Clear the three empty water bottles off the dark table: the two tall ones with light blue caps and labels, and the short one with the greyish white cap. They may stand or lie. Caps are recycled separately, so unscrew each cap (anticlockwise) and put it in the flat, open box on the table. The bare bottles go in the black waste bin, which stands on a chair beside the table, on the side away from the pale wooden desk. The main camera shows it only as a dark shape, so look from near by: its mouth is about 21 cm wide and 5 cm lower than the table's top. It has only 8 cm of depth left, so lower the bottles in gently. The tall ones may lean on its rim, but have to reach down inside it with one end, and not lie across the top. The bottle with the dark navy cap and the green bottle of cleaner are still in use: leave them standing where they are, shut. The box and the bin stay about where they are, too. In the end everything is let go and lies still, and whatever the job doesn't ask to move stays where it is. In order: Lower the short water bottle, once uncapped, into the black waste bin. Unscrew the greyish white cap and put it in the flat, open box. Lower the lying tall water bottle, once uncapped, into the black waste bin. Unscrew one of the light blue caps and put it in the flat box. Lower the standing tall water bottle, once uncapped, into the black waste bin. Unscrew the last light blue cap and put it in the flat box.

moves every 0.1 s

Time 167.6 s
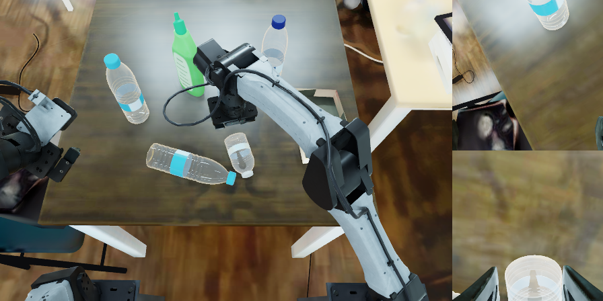C565 R501675353496599515598500522054 L414641326501577564580538453098

R524447511510517510521 L524497515490490490500
R523446508511518511507 L525501511488488491500
R525452504510519511500 L527503510486486492500
R523463501508517509500 L526503509487488494500
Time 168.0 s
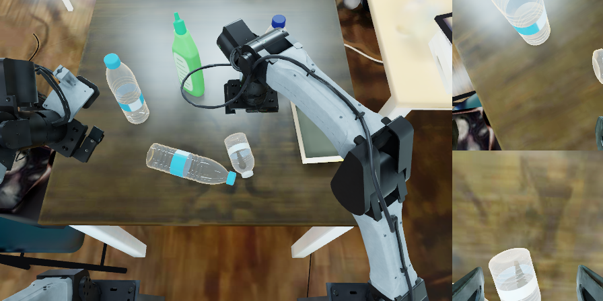C565 R510664355493597522600506506068 L425641333504583555586525455098

R523462502509517510500 L527504508487487495500
R525461503510518511500 L528505505487486496500
R527462502510517510500 L530504506488486497500
R528460501511517511500 L531507505488485497500
